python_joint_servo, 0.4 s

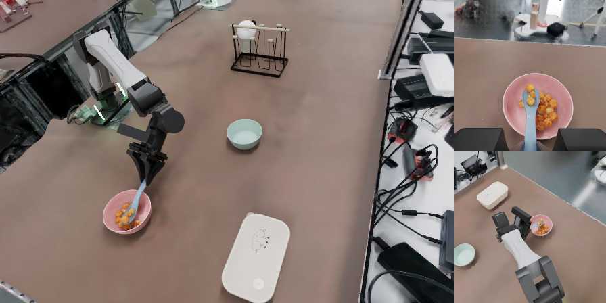R joints -21 125 95 -31 56 51, 408 -292 89, -5 -87 -49, -100 1 7, 14. Camera 878 -592 733, -35 56 -76, 91 41 -11
arm.servo_j([-0.375, 2.175, 1.661, -0.537, 0.978, 0.885])
arm.gripper.move(0.014)

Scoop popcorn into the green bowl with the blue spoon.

arm.servo_j([-0.372, 2.079, 1.572, -0.330, 0.998, 0.728])
arm.gripper.move(0.000)
